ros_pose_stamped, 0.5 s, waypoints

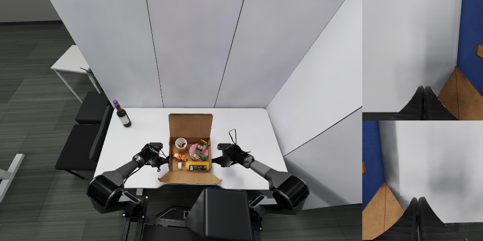R 214 -171 112, 6 0 -100, 0 -100 0, 0. L 204 202 111, 4 0 -100, 1 -100 0, 0. Camera -83 47 1022, 55 3 -84, 3 -100 -1
right_pose: {position: {x: 0.2143, y: -0.1714, z: 0.1124}, orientation: {x: 1.000, y: 0.000, z: 0.030, w: 0.002}}
right_gripper: {position: 0.0000}
left_pose: {position: {x: 0.2042, y: 0.2017, z: 0.1109}, orientation: {x: 1.000, y: 0.003, z: 0.021, w: 0.002}}
left_gripper: {position: 0.0000}

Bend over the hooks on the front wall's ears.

right_pose: {position: {x: 0.1475, y: -0.1905, z: 0.0813}, orientation: {x: 0.998, y: 0.000, z: -0.063, w: 0.026}}
left_pose: {position: {x: 0.1401, y: 0.2207, z: 0.0806}, orientation: {x: 0.997, y: 0.000, z: -0.068, w: -0.027}}
